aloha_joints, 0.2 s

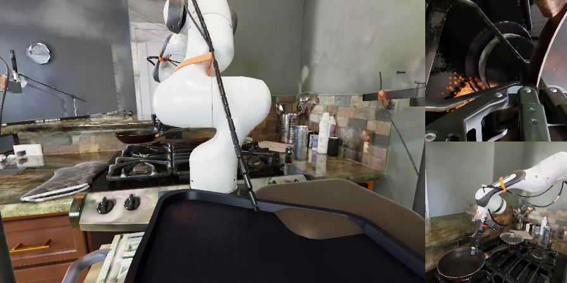R joints -10 28 18 -97 23 115 -27, 616 166 115, -19 46 -87, -31 81 50, 4. Camera -488 90 295, 96 -18 -20, -18 -98 -2
[-0.177, 0.486, 0.312, -1.694, 0.396, 2.004, -0.471, 0.04]

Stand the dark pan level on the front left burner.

[-0.186, 0.457, 0.331, -1.730, 0.364, 1.964, -0.567, 0.00]
